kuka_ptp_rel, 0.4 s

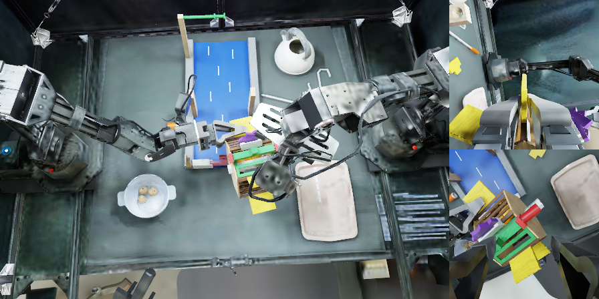R joints 19 7 -28 -7 107 -41, -97 -95 326, 10 7 -99, -52 -85 -11, 61. L joints -11 6 44 -29 -55 -64, -19 -23 208, 20 -98 -1, -13 -3 99, 6. Camera -316 27 970, 32 -1 -95, -6 -100 -1

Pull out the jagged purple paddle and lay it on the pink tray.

R: PTP_REL {A1 3.56, A2 5.57, A3 -6.75, A4 -8.83, A5 4.48, A6 -13.61}
R: GRIP(61.2)
L: GRIP(0.0)
